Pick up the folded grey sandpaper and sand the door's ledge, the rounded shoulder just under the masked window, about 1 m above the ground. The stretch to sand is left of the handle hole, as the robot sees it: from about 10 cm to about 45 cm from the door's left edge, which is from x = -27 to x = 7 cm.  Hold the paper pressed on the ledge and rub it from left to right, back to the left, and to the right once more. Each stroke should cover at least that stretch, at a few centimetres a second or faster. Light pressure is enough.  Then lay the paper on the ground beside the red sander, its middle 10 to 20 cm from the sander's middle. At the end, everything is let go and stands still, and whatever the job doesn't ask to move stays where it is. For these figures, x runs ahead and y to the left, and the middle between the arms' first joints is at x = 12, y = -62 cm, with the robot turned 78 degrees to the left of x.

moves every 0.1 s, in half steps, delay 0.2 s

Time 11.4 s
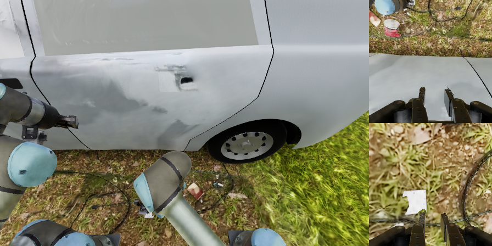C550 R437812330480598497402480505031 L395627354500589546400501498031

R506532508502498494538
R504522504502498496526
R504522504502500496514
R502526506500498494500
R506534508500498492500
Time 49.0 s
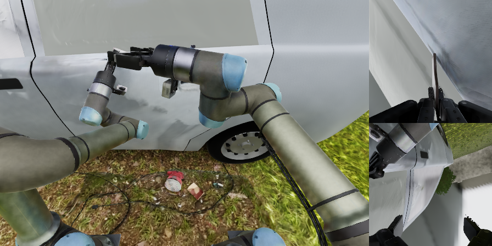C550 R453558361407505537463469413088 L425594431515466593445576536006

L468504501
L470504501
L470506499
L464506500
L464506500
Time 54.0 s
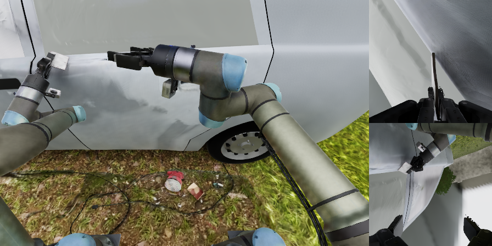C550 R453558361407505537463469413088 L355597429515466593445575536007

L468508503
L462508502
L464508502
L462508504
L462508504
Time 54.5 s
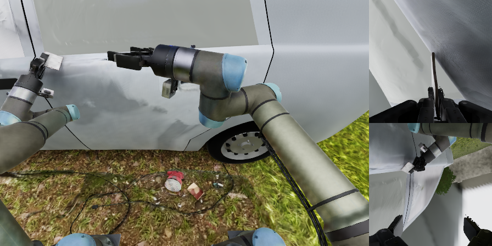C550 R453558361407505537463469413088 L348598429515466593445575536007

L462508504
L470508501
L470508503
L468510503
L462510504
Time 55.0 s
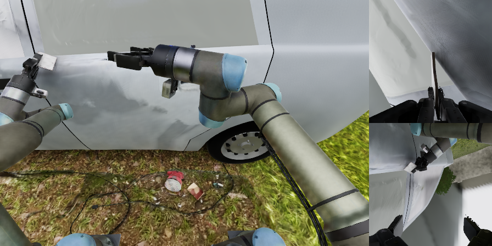C550 R453558361407505537463469413088 L341598429515466593445575536007

L462508502
L462508502
L464508502
L468508503
L470508503
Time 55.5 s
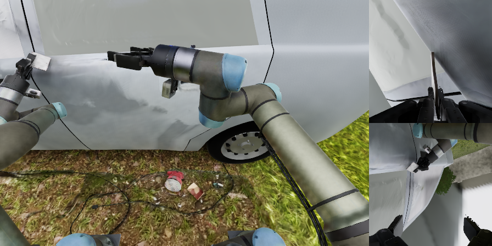C550 R453558361407505537463469413088 L334599429515466593445575536007

L478508503
L492500498499492514493
L506492496497484530493
L514486493496478540493
L518486493496478540493
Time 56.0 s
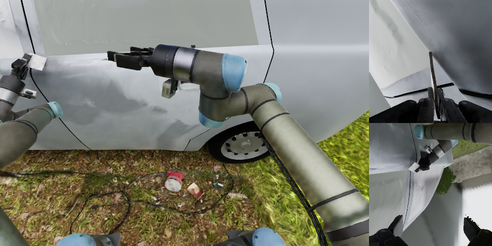C550 R453558361407505537463469413088 L330599429514467593440572534007

L520488495496478540493
L522490497496480540493
L516494499497486528493
L510500502497492516493
L506502502498496508493
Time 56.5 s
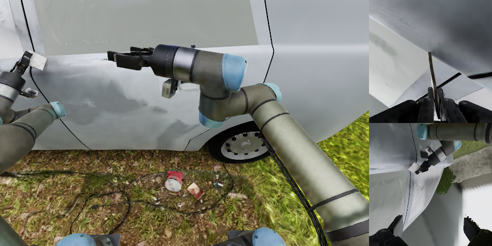C550 R453558361407505537463469413088 L334595427507473596416550520007

L508504504498496508493
L508504502498496508493
L508504504498496508493
L508504504496496508493
L506504504496496508493
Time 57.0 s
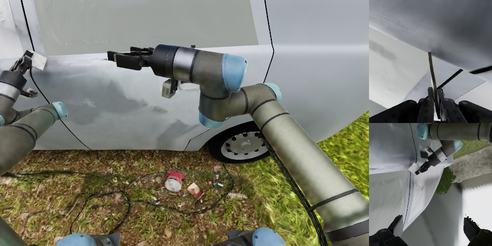C550 R453558361407505537463469413088 L335594426505474596411542516007

L506504504496496508493
L506504504498496506493
L504506504
L504506504
L502506504
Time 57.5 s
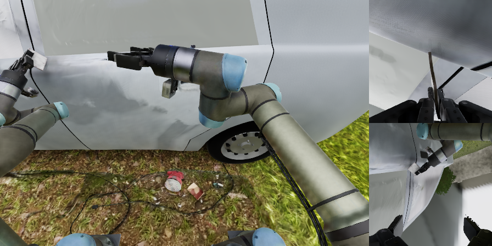C550 R453558361407505537463469413088 L336593426503475597408537513007

L502506504
L502506504
L502506504
L502506504
L502506504
L512502503497494514493
L520500501495486530493
L526500501494480540493
L526502503496478540493
L526504505496478540493
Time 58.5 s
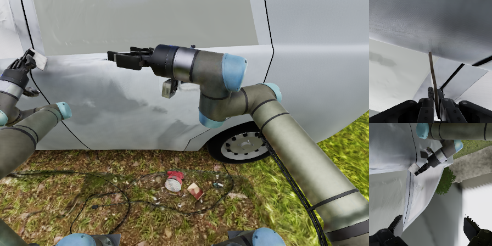C550 R453558361407505537463469413088 L338592426500476597403525507007

L526506505496478540493
L528510507494478538493
L530510507494478538493
L530512509494478540494
L530514509494480540494
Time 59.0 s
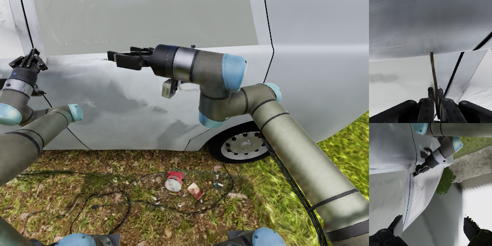C550 R453558361407505537463469413088 L344591426490476597401493488007

L529518511494478540495
L529520511494478538495
L529520513494478538495
L529520511494480538495
L518518509495486526495
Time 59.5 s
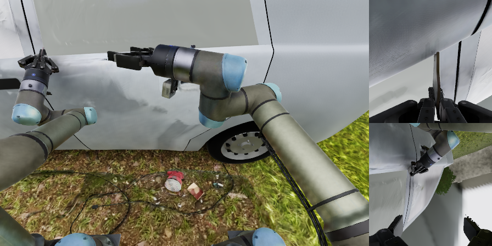C550 R453558361407505537463469413088 L351593427482474595412462472006

L520518509495486526495
L523518511495484530495
L520516509495486524495
L520516509497488524495
L523516511497484530495
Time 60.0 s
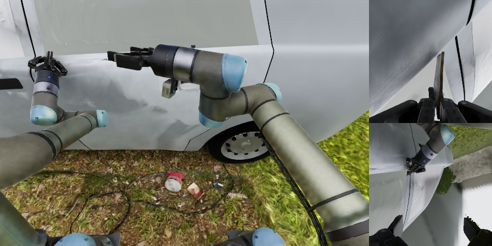C550 R453558361407505537463469413088 L356595429475471593429441463006

L520516509497488526495
L524508507497494512495
L528502503
L538502504
L538502502
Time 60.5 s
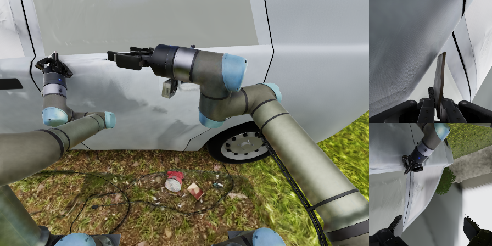C550 R453558361407505537463469413088 L360597430472468591442430458006

L538502502
L538500502
L538500502
L530502503
L528502503
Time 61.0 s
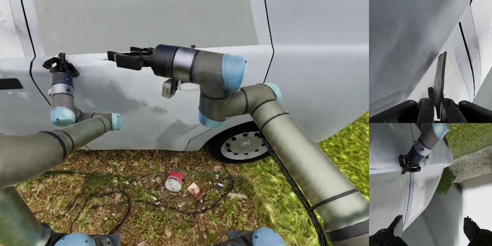C550 R453558361407505537463469413088 L367597430472469591442430458006

L532502503
L538500502
L538500502
L538500502
L538502502
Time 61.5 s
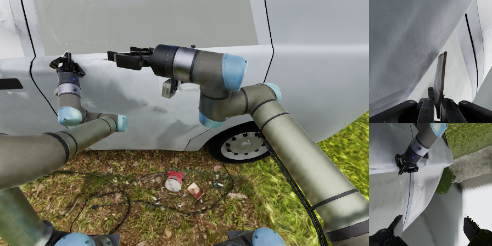C550 R453558361407505537463469413088 L374596430472469591442430458007

L538500500
L528502501
L530500501
L530502503
L538500502
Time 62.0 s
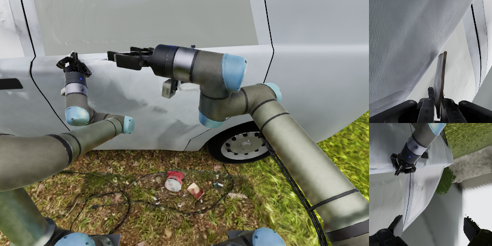C550 R453558361407505537463469413088 L380596430472469591442430458007

L538500502
L538500502
L538500502
L538500502
L530500501
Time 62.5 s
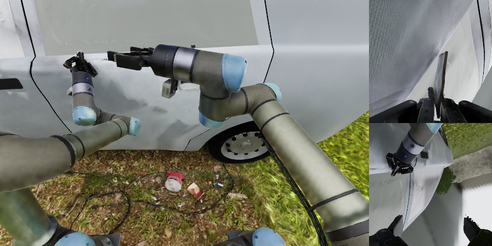C550 R453558361407505537463469413088 L387596430472469591442430458007

L528500501
L530500501
L538498502
L538498502
L538498502
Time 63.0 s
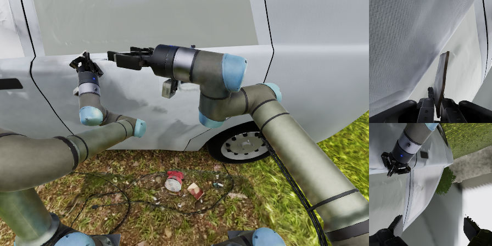C550 R453558361407505537463469413088 L394596430472469591442430458007

L538500502
L538500504
L530502505
L530502505
L532502503
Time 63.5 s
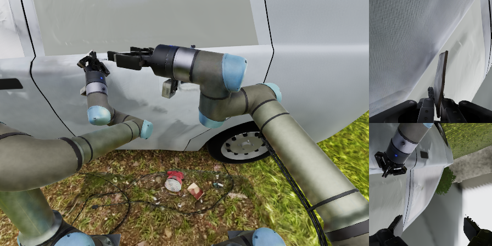C550 R453558361407505537463469413088 L401595430472469591442430458007

L538500504
L538502504
L538502504
L538502502
L538500502
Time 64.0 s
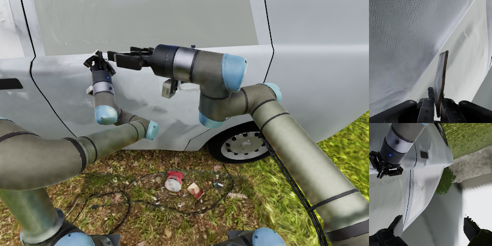C550 R453558361407505537463469413088 L408595430472469591442430458007

L530500503
L530502505
L532502505
L538502504
L538500502
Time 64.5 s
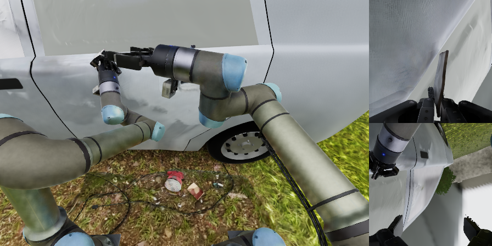C550 R453558361407505537463469413088 L414594430472469591442430458007

L538500502
L538500504
L538502504
L528502503
L530502503
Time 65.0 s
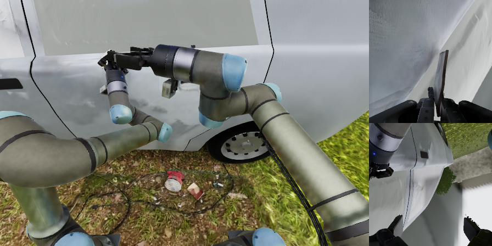C550 R453558361407505537463469413088 L422594431472469591442430458007

L530502503
L538500504
L538500502
L538500502
L538502502
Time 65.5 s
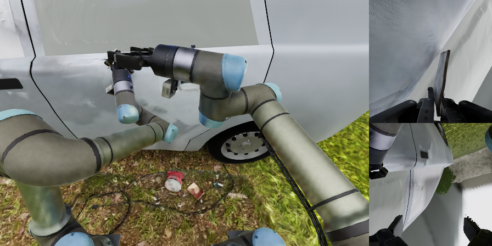C550 R453558361407505537463469413088 L428593431472469591442430458007

L538502504
L530502503
L530500503
L530500503
L538500502
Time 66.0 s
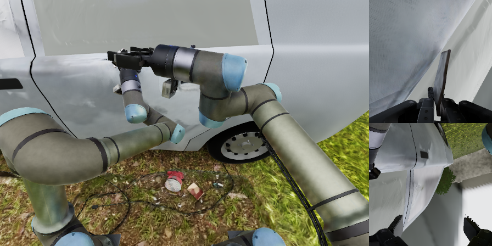C550 R453558361407505537463469413088 L435593431472469591442430458007

L538502502
L538502502
L536500502
L538500502
L530500503
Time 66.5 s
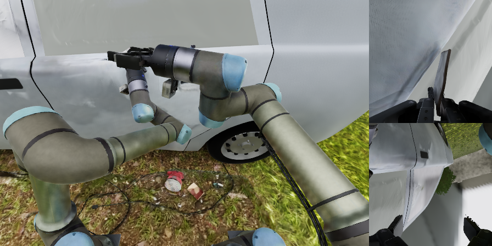C550 R453558361407505537463469413088 L442593432472469591442430458007

L530502503
L530502501
L538500502
L538500502
L538500502
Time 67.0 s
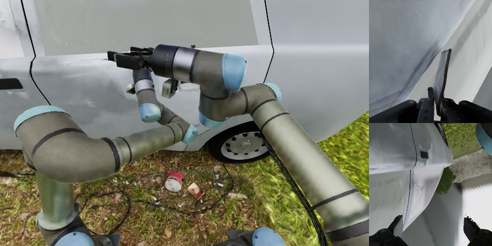C550 R453558361407505537463469413088 L448592432472469591442430458007

L536502500
L536500502
L528500503
L519466467
L511434431
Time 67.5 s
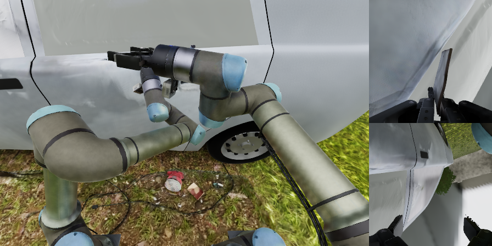C550 R453558361407505537463469413088 L456592432472469591442430458007

L508406404
L504404406
L503440440
L501474476
hold
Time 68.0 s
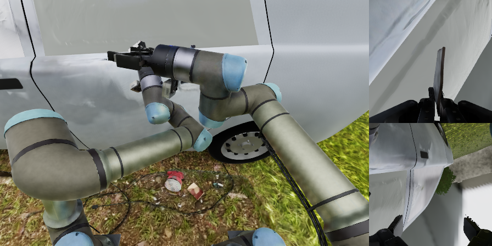C550 R453558361407505537463469413088 L458576416472469591442430458005

hold
L508512500500502504495
L526544495495502514495
L551590488489502531495
L575630477484502547495
L584660464485502559495
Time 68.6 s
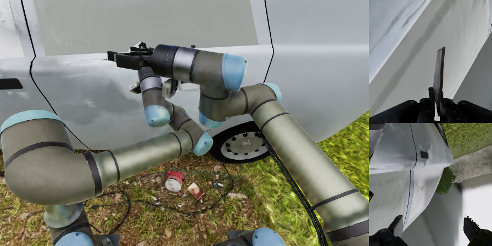C550 R453558361407505537463469413088 L461580414475469592446426460005

L584676448483504569495
L573684437485506573495
L559676427487506577495
L545660424491506574495
L529636425493506568495
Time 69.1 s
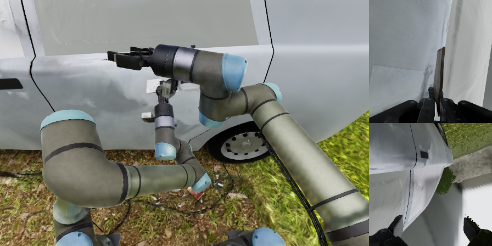C550 R453558361407505537463469413088 L478617404492473596489405472005

L515610433497506558495
L506580448498504546495
L505548468499502530495
L501520486499502512495
L502506496
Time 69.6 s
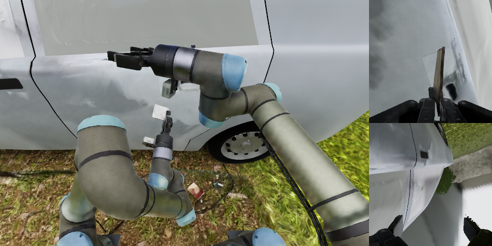C550 R453558361407505537463469413088 L483644389508477597533409475005

L500500500
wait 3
L504502500500500502495
L512510501500500508495
L526522505501500516495
L542538508501500526495
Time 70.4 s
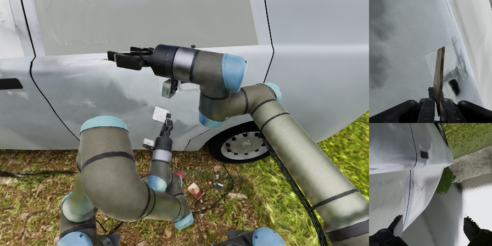C550 R453558361407505537463469413088 L483646388510477597537410475005

L554552510502500536495
L564568509502502544495
L573582511502502552495
L581598510503504558495
L585612510503504564495
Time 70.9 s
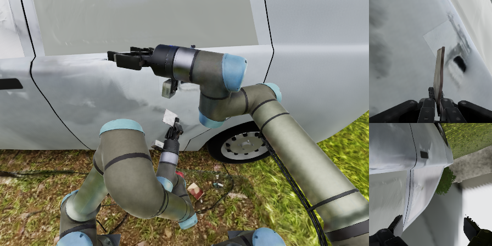C550 R453558361407505537463469413088 L494657390516479597558423474005

L584628506503506570495
L584642504505506574495
L582656500508508578495
L578670496508510582495
L570684493510512584495
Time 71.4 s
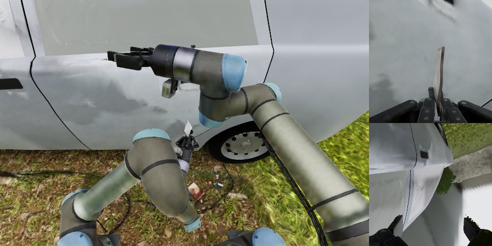C550 R453558361407505537463469413088 L513685392528488595588464469005

L559696487510514584495
L547704482512516586495
L535710476512518586495
L523714471514520585495
L508718466514524583495
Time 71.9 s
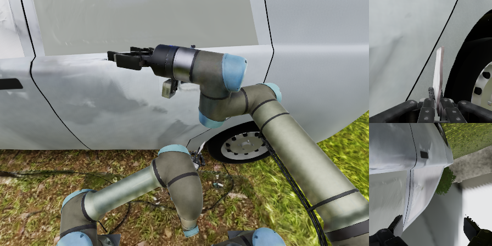C550 R453558361407505537463469413088 L527728389541505591587529459005

L494716460514526581495
L480712457513528577495
L468706453513528575495
L458700452513528571495
L450688450513528567495
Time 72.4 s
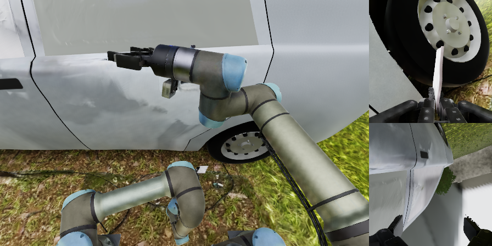C550 R453558361407505537463469413088 L527777381549525584541578453005

L442676449511528562495
L436660449511528558495
L434646451508528552495
L436628455508526546495
L438612459506524540495
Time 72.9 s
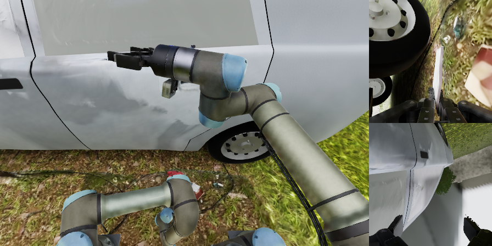C550 R453558361407505537463469413088 L515818370550543576487590458005

L444592464506520534495
L453574470503516528495
L463552478503512520495
L477532485503508512495
L490514492
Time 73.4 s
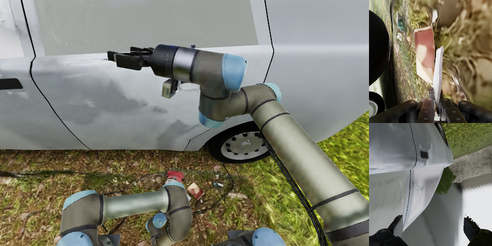C550 R453558361407505537463469413088 L502840362548553570456583467005

L498504498
hold
hold
hold
L498502500500500500520
L498502500500500500520
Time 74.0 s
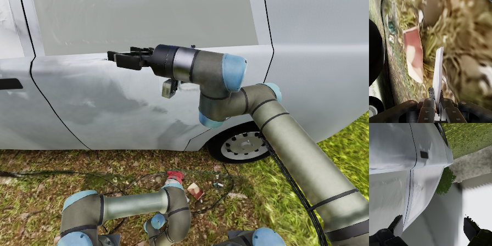C550 R453558361407505537463469413088 L500843360548554569452582469005

L496500500500500500520
L494500502500500500508
L486498507
L480496511
L476486509
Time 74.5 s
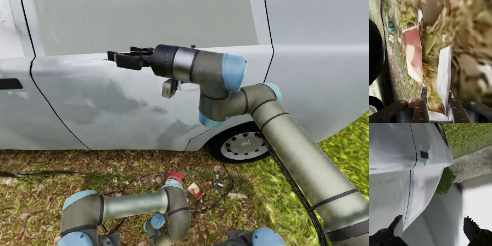C550 R453558361407505537463469413088 L500843361548554569452582469025

L478480505
L482454495500500500510
L485434487500500500510
L485406477500500500536
L485392473500500498527
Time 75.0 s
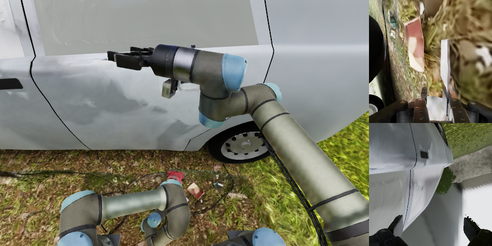C550 R453558361407505537463469413088 L494837361548555569452582469030

L485388471500500498540
L485392473500500498539
L491434482500500500526
L498470494500500500513
hold
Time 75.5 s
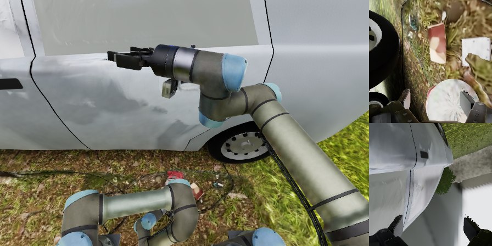C550 R453558361407505537463469413088 L490815355548554569452582469081

hold
hold
hold
hold
hold
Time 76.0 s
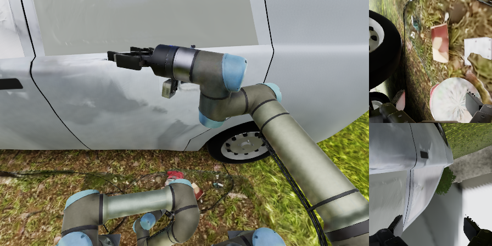C550 R453558361407505537463469413088 L490813355548554569452582469088

hold
hold
hold
hold
hold
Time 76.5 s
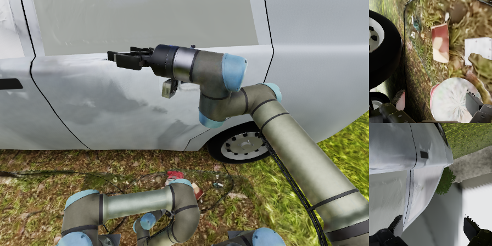C550 R453558361407505537463469413088 L490813355548554569452582469088

hold
hold
hold
hold
hold
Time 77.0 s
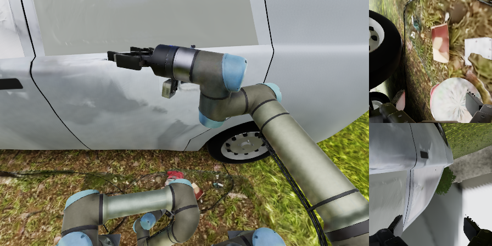C550 R453558361407505537463469413088 L490813355548554569452582469088

done
